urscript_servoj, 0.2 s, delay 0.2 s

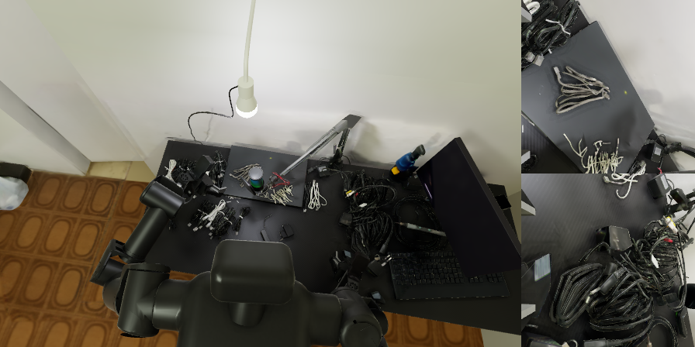R joints 60 -28 -7 -132 -46 14 -31, 212 -347 75, 68 -20 -70, -33 -94 -5, 82. L joints -8 36 -15 -119 15 60 -30, 463 173 156, 50 -50 -71, -71 -71 0, 107. Camera 4 -14 1261, 41 2 -91, 9 -100 2
servoj([1.0415, -0.4953, -0.1176, -2.2967, -0.8006, 0.2364, -0.5357]) # right
rq_move(58) # right
servoj([-0.1421, 0.6358, -0.2689, -2.0775, 0.2675, 1.0502, -0.5308]) # left
rq_move(0) # left

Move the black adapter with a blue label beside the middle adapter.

servoj([1.1088, -0.4657, -0.1790, -2.2950, -0.7860, 0.2291, -0.5141]) # right
rq_move(56) # right
rq_move(1) # left
